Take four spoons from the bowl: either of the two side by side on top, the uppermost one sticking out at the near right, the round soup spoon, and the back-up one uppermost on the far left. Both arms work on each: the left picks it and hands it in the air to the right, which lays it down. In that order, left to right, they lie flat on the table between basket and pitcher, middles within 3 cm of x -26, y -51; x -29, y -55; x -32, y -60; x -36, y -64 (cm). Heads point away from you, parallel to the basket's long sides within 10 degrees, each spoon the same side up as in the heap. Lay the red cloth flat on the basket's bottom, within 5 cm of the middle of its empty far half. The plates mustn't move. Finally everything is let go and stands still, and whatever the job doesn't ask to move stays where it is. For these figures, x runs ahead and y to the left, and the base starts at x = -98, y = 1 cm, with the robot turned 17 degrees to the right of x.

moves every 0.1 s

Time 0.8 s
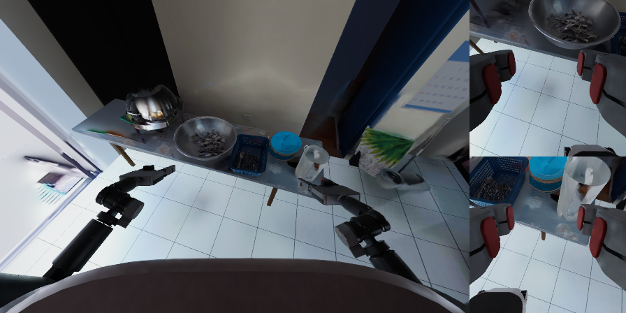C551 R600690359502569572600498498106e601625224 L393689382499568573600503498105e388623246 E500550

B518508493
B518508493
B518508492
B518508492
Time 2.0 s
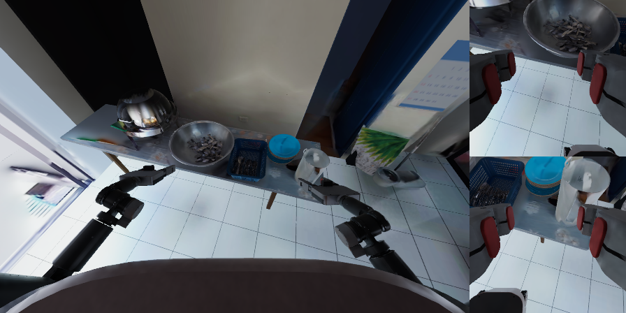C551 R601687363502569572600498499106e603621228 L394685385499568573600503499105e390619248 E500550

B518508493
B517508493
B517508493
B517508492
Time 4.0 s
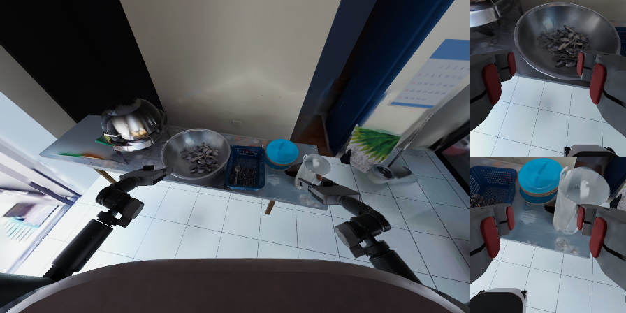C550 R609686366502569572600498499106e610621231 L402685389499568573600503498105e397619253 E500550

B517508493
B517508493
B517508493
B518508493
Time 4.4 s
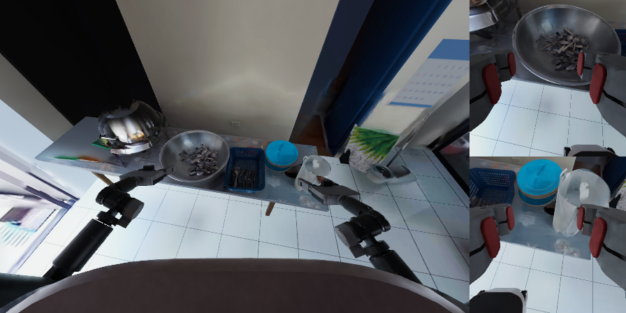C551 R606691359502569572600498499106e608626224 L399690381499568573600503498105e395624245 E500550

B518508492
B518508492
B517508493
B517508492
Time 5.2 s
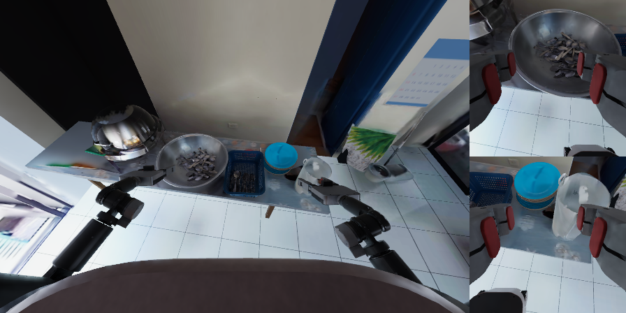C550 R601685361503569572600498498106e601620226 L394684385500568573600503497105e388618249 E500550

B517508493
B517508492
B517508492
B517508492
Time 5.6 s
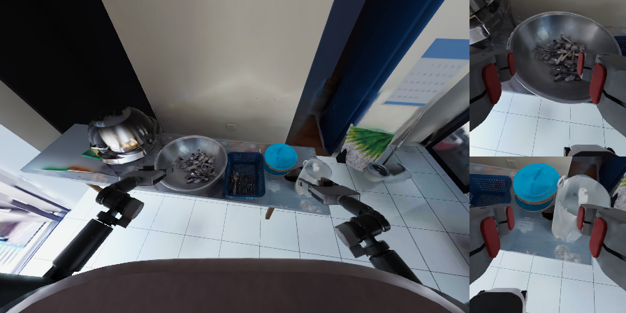C551 R604690361501569572600498499106e607625226 L397689382499568573600503499105e393623246 E500550

B517508493
B518508493
B518508493
B518508493
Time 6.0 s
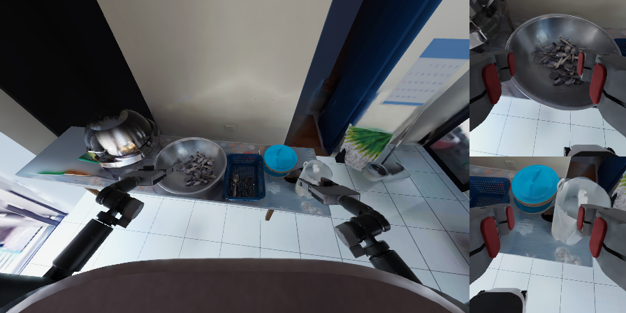C551 R606690358503569572600498497106e605625223 L399689383500568573600503497105e392623247 E500550

B517508492
B517508492
B517508492
B517508493
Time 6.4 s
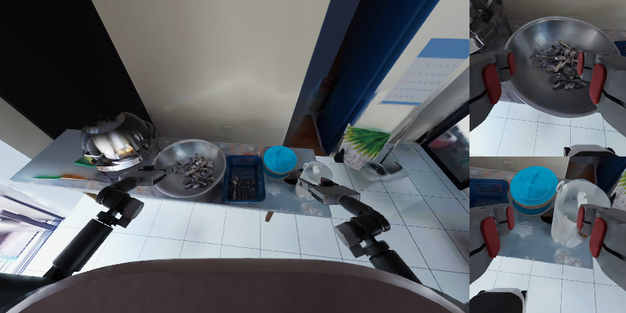C551 R609689363501569572600498500106e612624228 L402688384498568573600503499105e398622248 E500550

B517508493
B517508492
B517508493
B517508493
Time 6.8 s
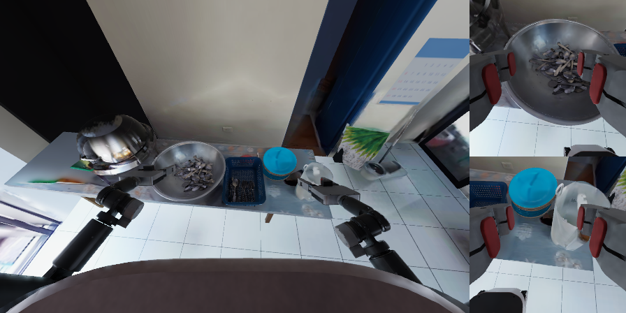C551 R602693361502569572600498499106e604627227 L395691384499568573600503498105e391625247 E500550

B517508492
B517508492
B517508493
B517508493
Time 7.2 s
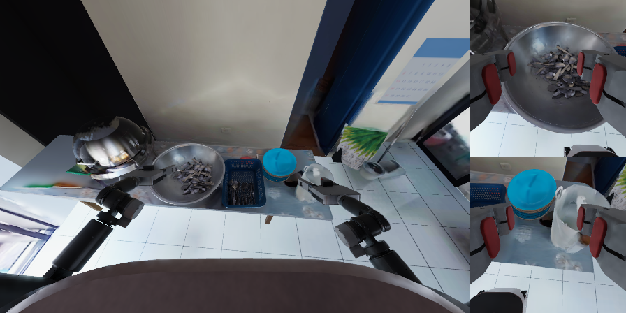C551 R605689365500569572600498501106e609623231 L397687383497568573600503500105e395621247 E500550

B517508493
B517508493
B517508492
B517508492
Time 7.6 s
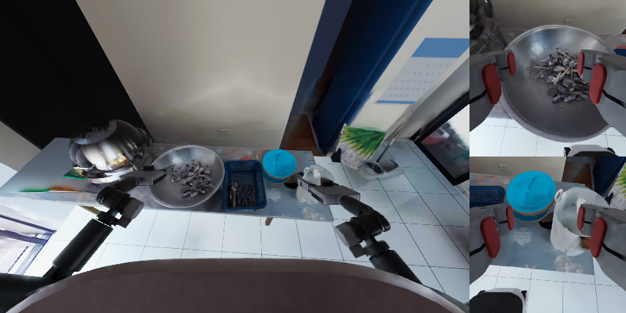C551 R604691359502569572600498498106e604626224 L397689383500568573600503497105e391623247 E500550

B517508493
B517508492
B517508493
B517509493
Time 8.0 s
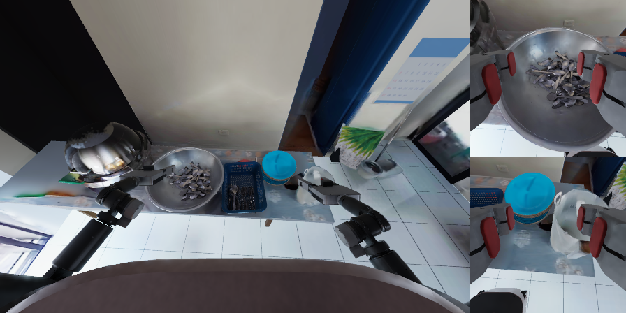C551 R602689363502569572600498499106e604624228 L395688385499568573600503498105e391622249 E500550

B517509492
B518509492
B518508492
B518508493
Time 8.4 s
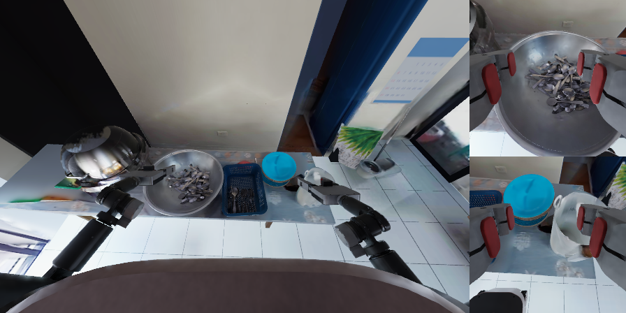C550 R602687361502569572600498499106e604622226 L395685382499568573600503499105e391619246 E500550

B517508493
B517508493
B517508493
B517508493
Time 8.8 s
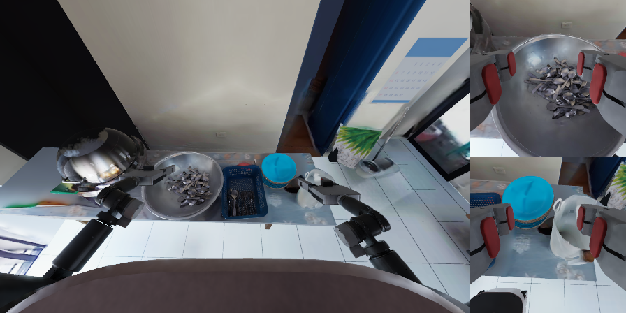C550 R605689359502569572600498498106e606623224 L398687382499568573600503498105e393621246 E500550

B517508492
B517508492
B517508492
B517508493
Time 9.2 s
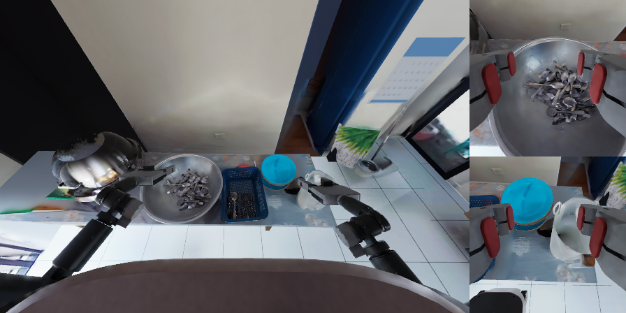C551 R605690364501569572600498500106e608624229 L398688384498568573600503499105e395622248 E500550

B517508493
B517508493
B517508493
B517508492
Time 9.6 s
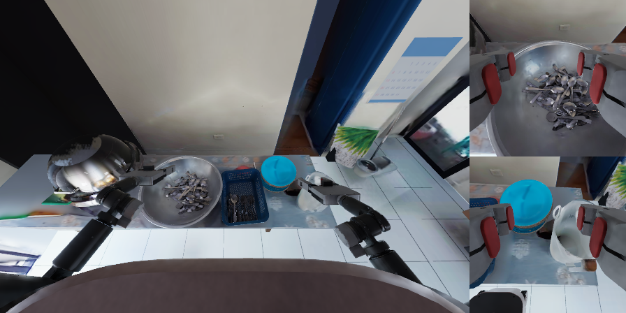C550 R606685362501569572600498500106e609619227 L399683383498568573600503499105e395617247 E500550

B517508492
B517508492
B517508493
B517508493
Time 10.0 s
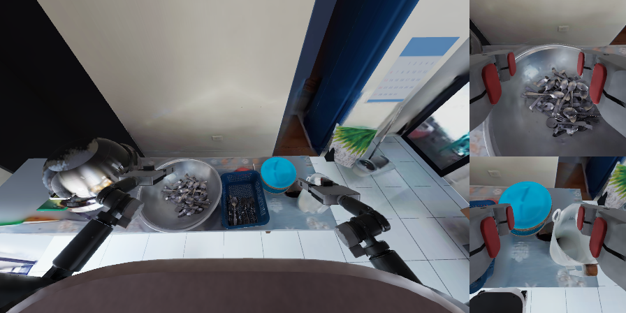C550 R605687362502569572600498499106e606622227 L398685385499568573600503498105e393619249 E500550

B517508493
B517508493
B517508492
B517508492
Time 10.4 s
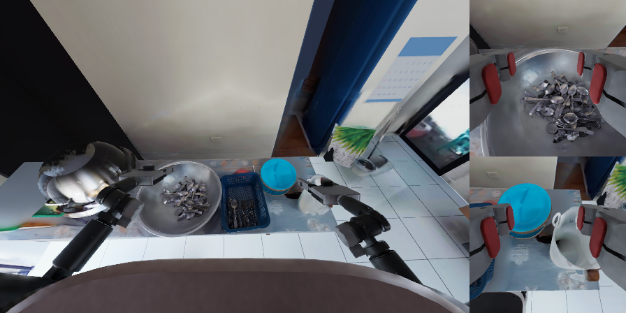C551 R597687358502569572600498499106e599621223 L390685380499568573600503498105e386619244 E500550

B517508492
B517509492
B517509493
B517509493
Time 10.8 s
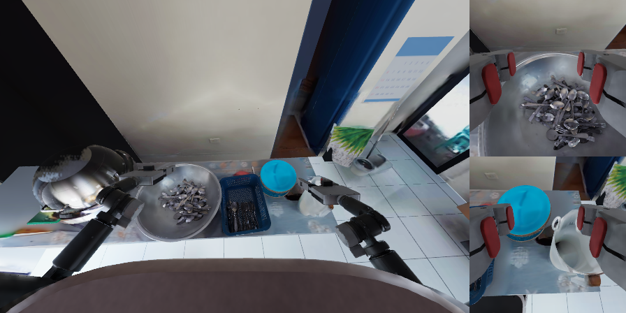C551 R602691360501569572600498500106e605625225 L395689380498568573600503499105e392623244 E500550

B517508493
B517508493
B517508493
B517508493
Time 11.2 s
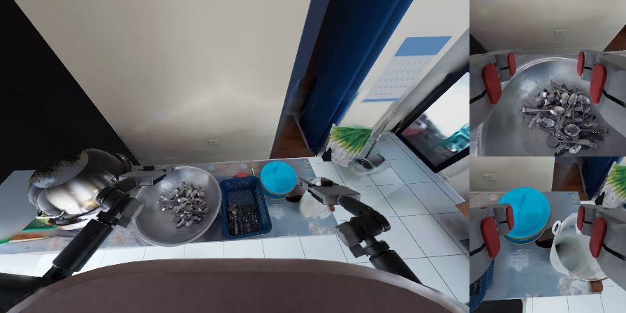C551 R599688361501569572600498500106e602622226 L392686381498568573600503499105e389620245 E500550

B517508492
B517508492
B517508493
B517508493
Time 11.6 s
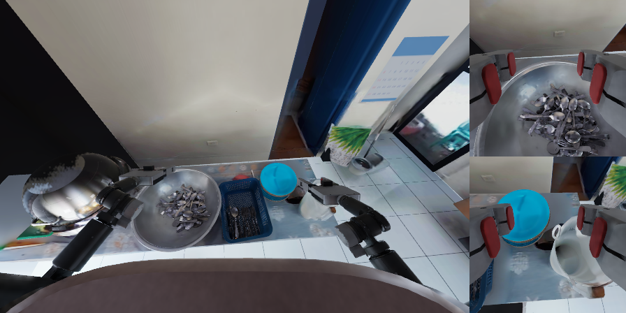C551 R603690364502569572600498499106e605625229 L396689386499568573600503498105e392623250 E500550

B517508492
B517508493
B517507493
B517507492
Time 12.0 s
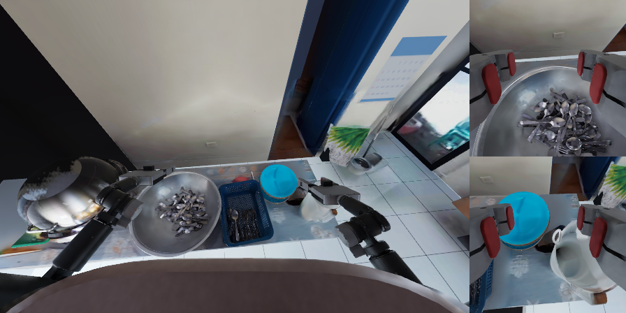C551 R607691360501569572600498500106e610625225 L400689381498568573600503499105e397623244 E500550

B517507493
B517507493
B517507492
B517507493
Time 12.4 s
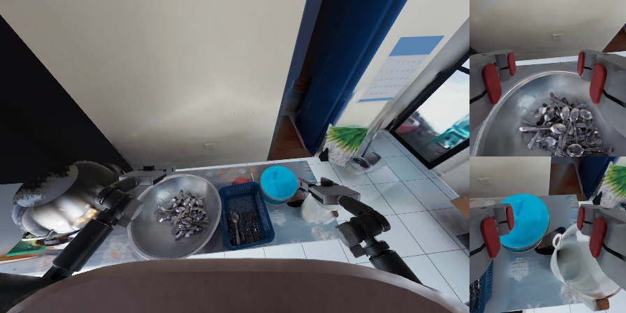C551 R603689361501569572600498500106e606624226 L396687382498568573600503499105e392621246 E500550

B518507493
B518507492
B518507492
B518506493
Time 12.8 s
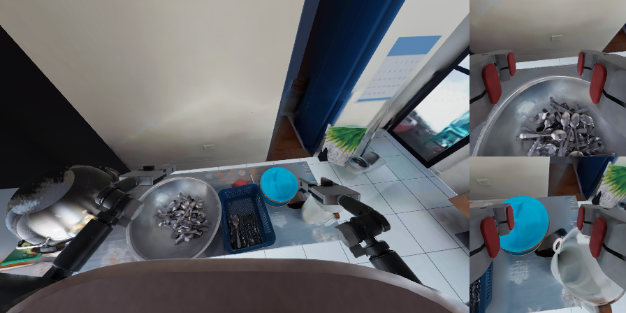C550 R602686367501569572600498500106e605620232 L395684387498568573600503499105e391618251 E500550

B518506492
B518506492
B518506493
B518506493
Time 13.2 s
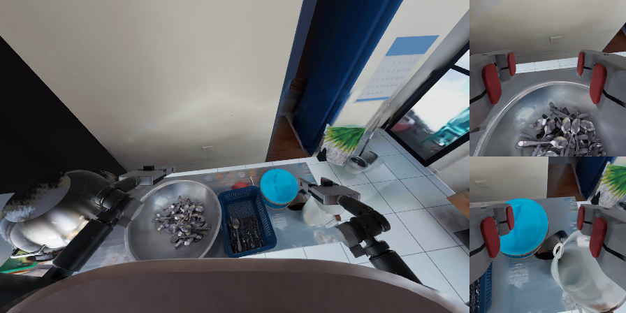C552 R602693354501569572600498500106e605628219 L395692375498568573600503499105e391626239 E500550

B518506493
B518506493
B518506493
B518506492
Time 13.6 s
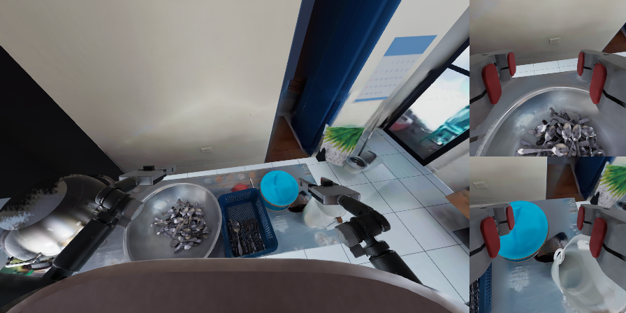C550 R603690369500569572600498501106e608624234 L396688387497568573600503500105e394622251 E500550

B517506492
B517506493
B517506493
B513504495
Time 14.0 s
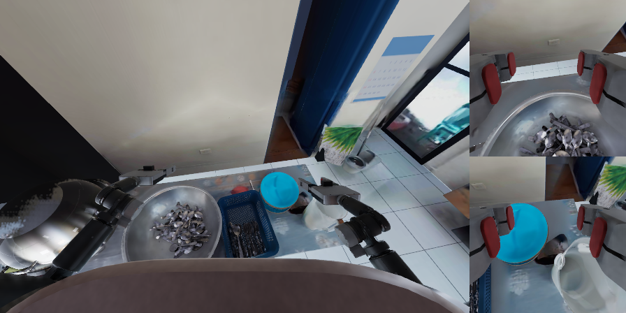C551 R601692366502569572600498499106e603626231 L394690388499568573600503498105e390624251 E500550

B509502497
hold
hold
hold
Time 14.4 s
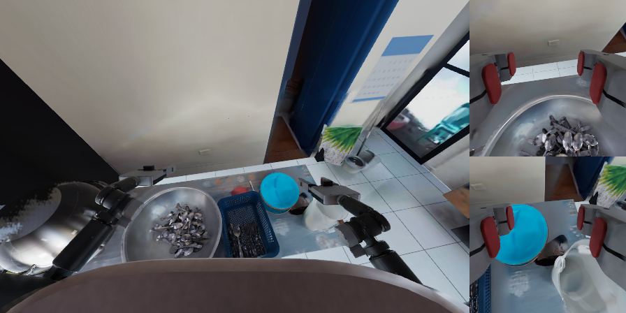C550 R600692365502569572600498499106e603626230 L393690386499568573600503499105e389624250 E500550

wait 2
R496501497499499502460 L500503495499501501500
R493502495498499504460 L501506489497503503500
R493502494498499505500 L501507487497504503500
R492502493498498505500e531494500 L501506488497504503500
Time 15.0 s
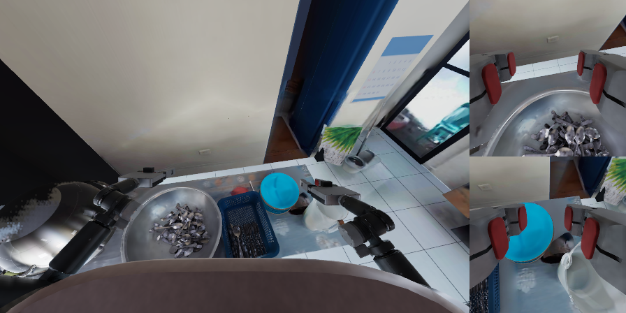C550 R598692364497570571600504500066e605626230 L394691383499570572600506496105e388624249 E500550

R493502493498498504495e535493501 L501507487497504503500
R494503493498498503500 L501506488497504503500
R495502496499499503508 L500505491497502502500
R495502496499499503500e516495501 L501504492498502502500
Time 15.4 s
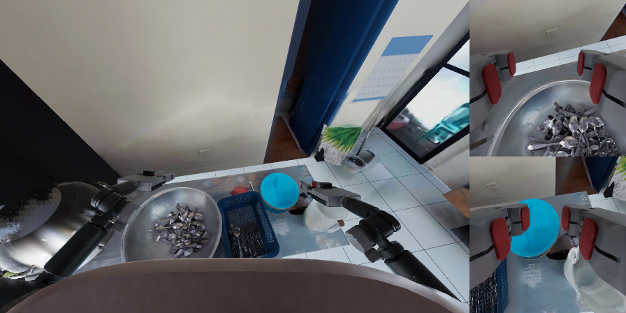C550 R595693361491572569599510502058e615624230 L394694378500573568599509491105e385624248 E500550

R493503493498499504500e519494501 L501506489498503503500
R493503493498498504500 L501507488497504503500
R492503493498498505500 L502507488496504503500
R493503493498498505500 L501507488497503503500
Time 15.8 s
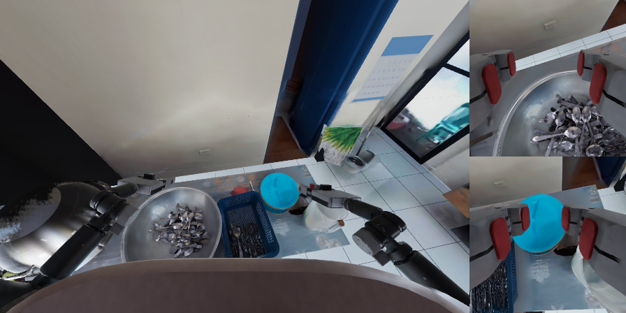C550 R591695358484573567598518504059e622621230 L394697373500576565598513485105e383624247 E500550

R493503493498498504500 L501506488497503503500
R496502495498499503500 L501505491498503502500
R495502496498499503500 L502505492498503502500
R493502495498499504500 L501507488497503503500
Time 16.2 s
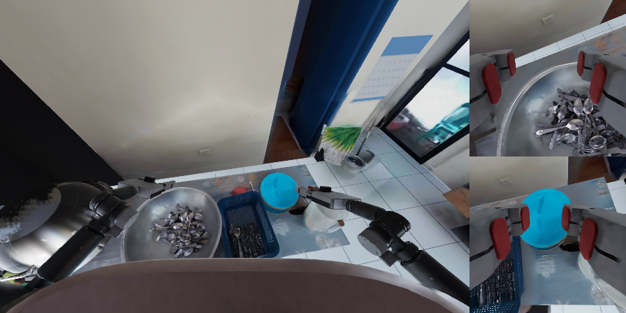C550 R589696355479574564597523505057e625620231 L394699370500578563597516481105e382624246 E500550

R493502494498499504500 L501506488497504503500
R493502493498498504500 L501506488497504503500
R493503493498498505500e515492501 L501506488497503503500
R493503494498499505500 L502507488497504503500
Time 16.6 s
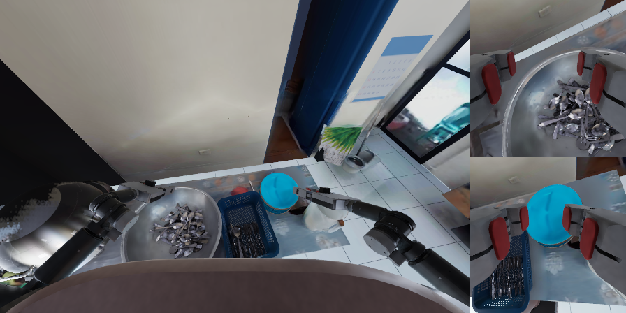C550 R585696353472574561595531507061e630617231 L395702363499581558595520474105e381624245 E500550

R496502495 L501505492498503502500
R495502495499499503500 L500505491498502502500
R493504494498498504500e512493503 L501506489497503503500
R493504493498498504505 L502507488497504503500
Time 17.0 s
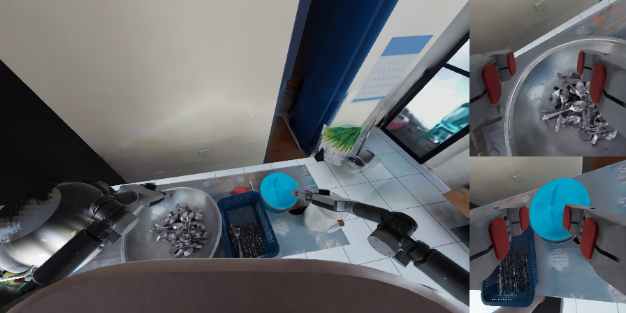C550 R582698350467573559593536508062e634615232 L395705359499583555593522469105e380624244 E500550

R493504493498499504500 L502507488497504503500
R493504493498499504500 L501508488496504503500
R493504493498498504500 L501507488497504502500
R495503495498499503500e511492505 L501505491498502502500
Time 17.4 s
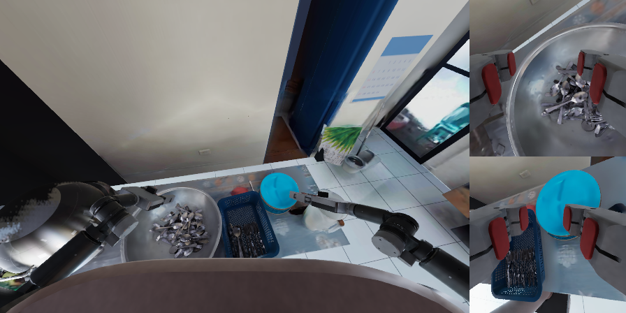C550 R579699348461573556590542508061e637613233 L396707354498586552590524463105e378623244 E500550

R495504496498499502479 L501506492497502501500
R493505495498498502481 L502508491497504501500
R493506494498498502512 L500509490497504501500
R493507494498498502500 L501509490497503501500
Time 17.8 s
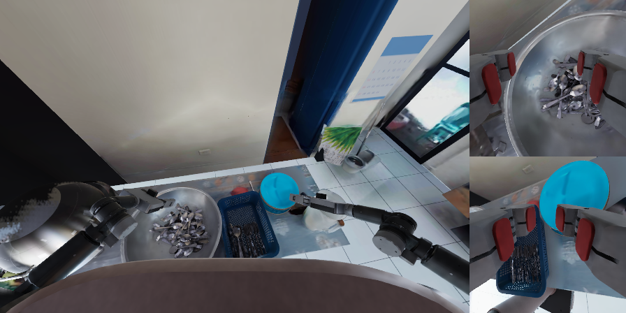C550 R576701346458573553589545509038e639611235 L396710351499588548588523459105e377623244 E500550

R492507495498499502500 L501509490497504501500
R492506495499499502500 L502509490496504501500
R493504496499499502500e506494506 L500507492497503501500
R494507496498498501500e506495509 L501507494498503500500
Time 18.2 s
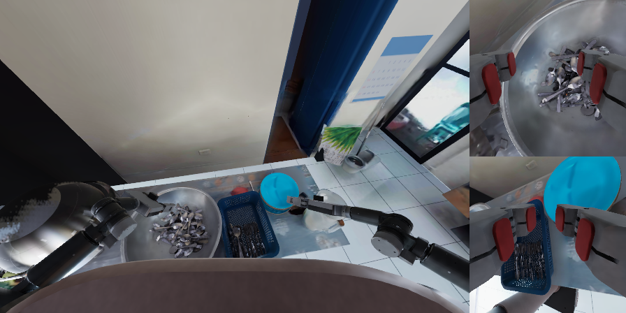C550 R572704343454573550587548510039e641610237 L397715346501590543585522453105e375622245 E500550

R494509495 L500510491497503500500
R492509495498499501500 L501511491496503499500
R491509496498498501500e501499509 L501511491496503499500
R492510496 L501510492497504500500
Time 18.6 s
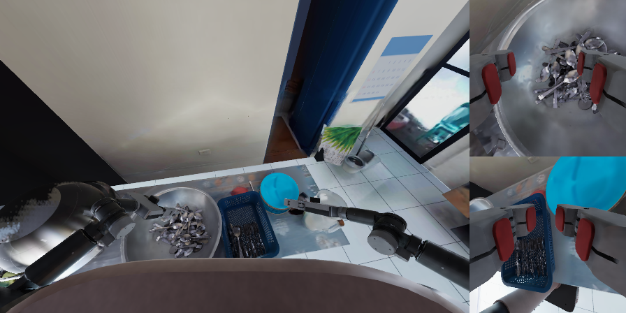C550 R569708341452574548586549511039e641610240 L397719342504592538583519447105e373621246 E500550

R492510495498498500500 L501511491496504500500
R492509495e501498510 L500510492496503499500
R493508497499498500500 L500509494497503499500
R493510495498498499500 L501510493497503499500
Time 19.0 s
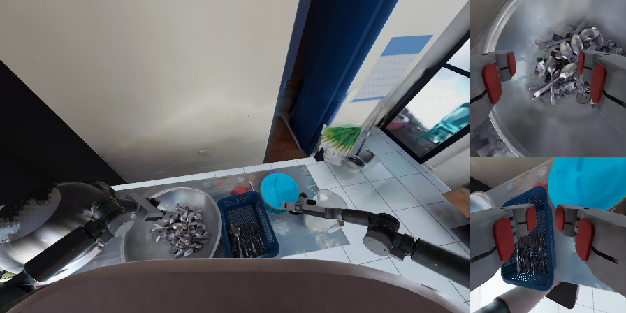C550 R566712339451575544586550512039e640610243 L398724338507594533580514442105e371620248 E500550

R492510496498498500500 L501510492497503499500
R490510496 L501510492497503500500
R492510497499498499500 L501511492496504500500
R492510496498498499500 L501510492496504499500
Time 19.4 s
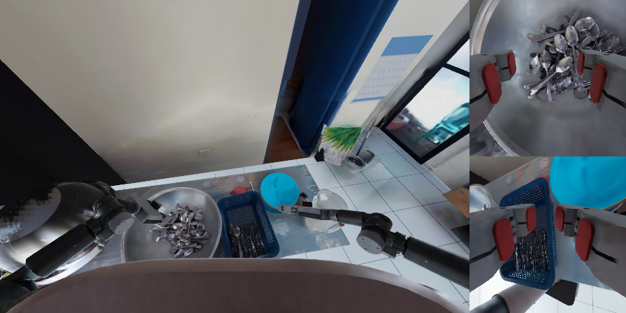C550 R562717337450576541586550513038e638611246 L399728335509596527578510438105e370619250 E500550

R493508497 L500509493497503499500
R494506497499499500500 L500506495
R495506497e501497510 L500505496498502500500
R495506498499499500500e501497510 L501507495498502499500
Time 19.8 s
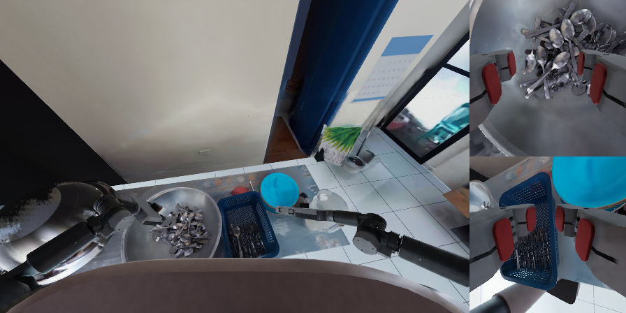C550 R559719336449577539586550513040e637611248 L399731333511597524576508435105e370618252 E500550

R495506498 L501506496498502499500
R495505499499499500500 L500506495498502500500
R496505498 L500505497498502500500
R497504499499499500500 L501505496
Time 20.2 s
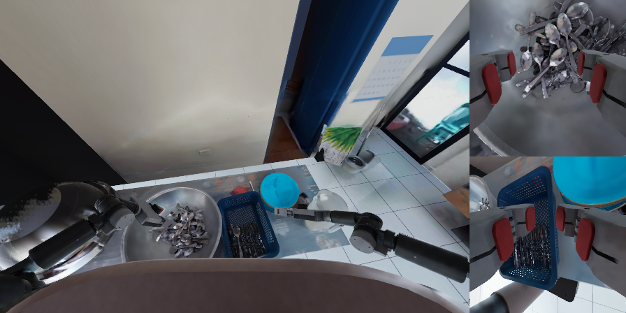C550 R558722335449577538586550513039e636612250 L399734331512597521574505433105e369618254 E500550

R496504498 L500504497499501500500
R497503499 L500504497
R497503498499499500500 L500503498499501500500
R498503499 L501502498499502499500
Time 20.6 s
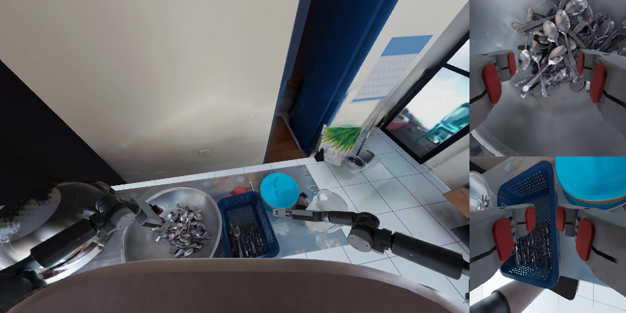C550 R556723334448578536585550514041e635612252 L399735330513597519573504432105e370618255 E500550

R498502500 L501502498
R498503499 L499503498499501500500
R498502500 L500503498
R499502499500499500500 L500502499
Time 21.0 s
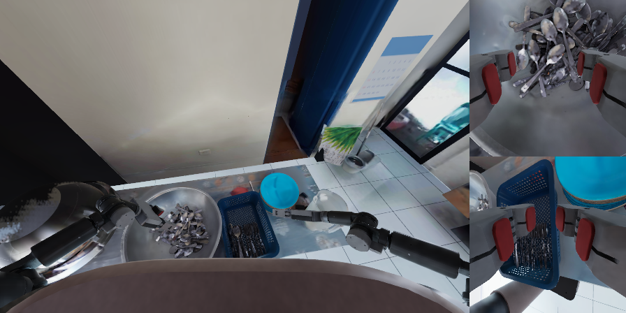C550 R555724334448578535585550514040e635612253 L399736329513598518572503431105e369617256 E500550

R498502499e501498505 L500502498499501500500
R498502499
R499501499 L500501499
R499501499499500500500 L500502498
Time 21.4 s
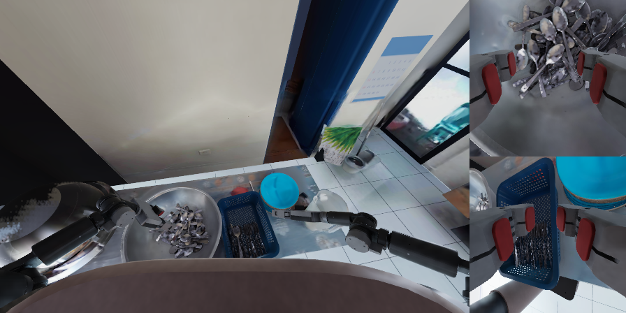C550 R555725334448578535585550515041e635612253 L399737329513598517572502430105e369617256 E500550

R499502499 L500502498499501500500
R499502500 L501502499
R499502500500499499500 L501501500
R498501500500499500505 L501502498499501499500
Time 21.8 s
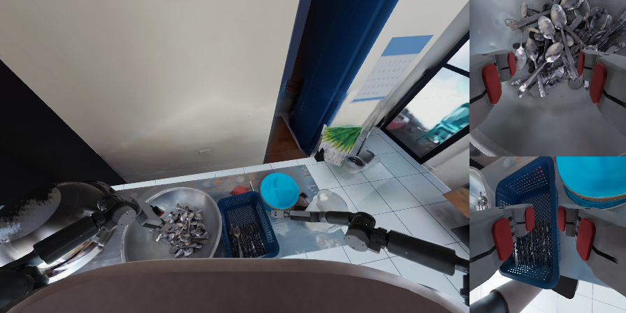C550 R554726333448578534585550515042e634612254 L399738328514598516571501429105e370617257 E500550

R498501499 L500502498
R499502499 L499501499
hold
hold
